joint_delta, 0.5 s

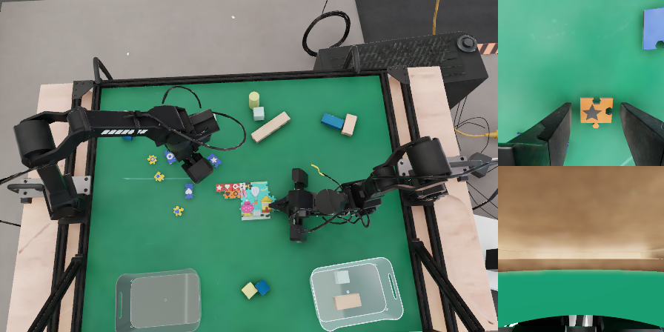R joints 11 116 21 68 15 8, -25 -73 10, 10 90 -43, -99 12 0, 0. L joints 22 109 66 -47 -1 -15, 119 156 12, 0 0 -100, -80 -59 0, 35. Camera -204 -12 971, 29 0 -96, -5 -100 -1

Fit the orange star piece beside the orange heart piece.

R501500499487500499500 L501501500500503505481
